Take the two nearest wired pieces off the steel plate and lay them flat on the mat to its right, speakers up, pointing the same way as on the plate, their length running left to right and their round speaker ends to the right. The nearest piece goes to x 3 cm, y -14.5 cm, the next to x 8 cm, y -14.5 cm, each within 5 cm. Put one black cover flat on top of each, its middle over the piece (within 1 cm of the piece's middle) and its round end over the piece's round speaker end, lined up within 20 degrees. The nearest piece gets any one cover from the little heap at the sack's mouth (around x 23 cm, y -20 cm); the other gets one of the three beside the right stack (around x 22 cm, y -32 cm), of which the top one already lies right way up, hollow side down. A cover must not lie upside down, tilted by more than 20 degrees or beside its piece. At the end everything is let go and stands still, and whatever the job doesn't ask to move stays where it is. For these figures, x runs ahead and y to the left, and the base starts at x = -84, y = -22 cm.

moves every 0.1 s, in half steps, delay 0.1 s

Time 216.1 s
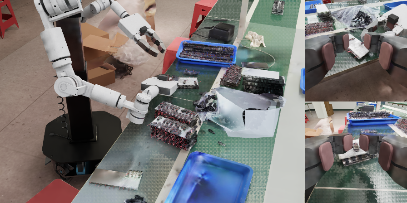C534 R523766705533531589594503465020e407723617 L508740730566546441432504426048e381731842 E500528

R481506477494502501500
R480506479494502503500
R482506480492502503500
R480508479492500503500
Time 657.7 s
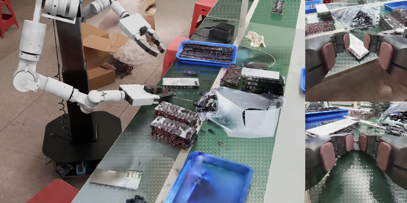C534 R522777683583527548549502413021e354717625 L508740730566546441432504427045e381731842 E500528

hold
hold
hold
hold
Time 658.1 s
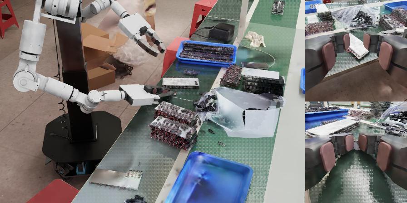C534 R522777683583527548549502413021e354717625 L508740730566546441432504427045e381731842 E500528

hold
hold
hold
hold
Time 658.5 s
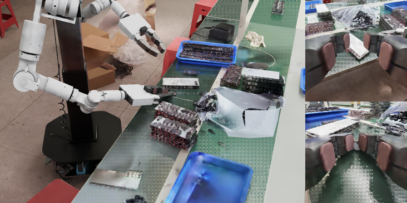C534 R522777683583527548549502413021e354717625 L508740730566546441432504427045e381731842 E500528

hold
hold
hold
R498496500
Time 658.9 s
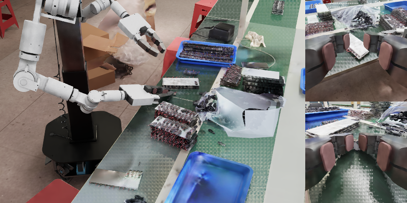C534 R522777683583527548549502413021e354717625 L508740730566546441432504427046e381731842 E500528

R498492500
R498490500
R498488500
R498492500
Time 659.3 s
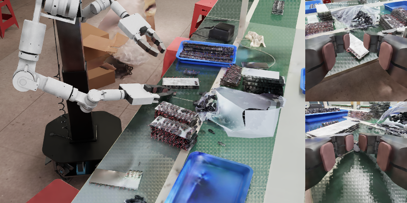C534 R521775683584527548549503413021e353717625 L508740730566546441432504426046e381731842 E500528

hold
hold
hold
hold
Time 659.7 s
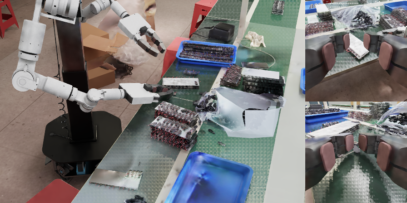C534 R521775683584527548549503413021e353717624 L508740730566546441432504426045e381731842 E500528

hold
hold
hold
hold
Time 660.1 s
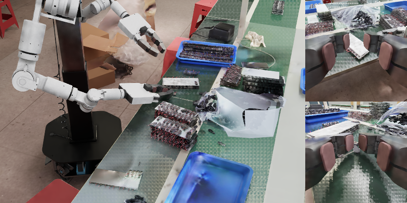C534 R521775683584527548549503413021e353717624 L508740730566546441432504426046e381731842 E500528

hold
hold
hold
hold
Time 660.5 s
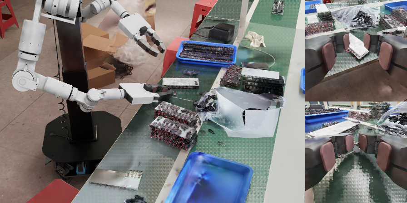C534 R521775683584527548549503413021e353717624 L508740730566546441432504426047e381731842 E500528

hold
hold
hold
hold
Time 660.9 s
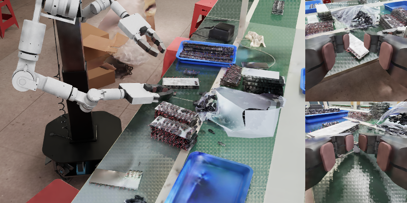C534 R521775683584527548549503413021e353717624 L508740730566546441432504426047e381731842 E500528

hold
hold
hold
hold
